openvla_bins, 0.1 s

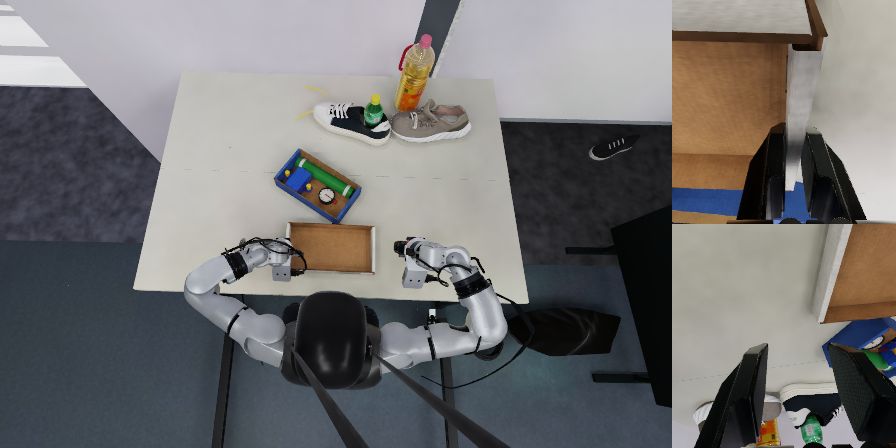R 178 60 886, -15 -4 99, -99 -7 -15, 40. L -146 68 1001, 1 -2 100, -100 -4 1, 9. Camera 1000, 2 -33 -95

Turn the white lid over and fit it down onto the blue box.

125 127 116 129 114 132 156 129 124 111 127 130 130 0
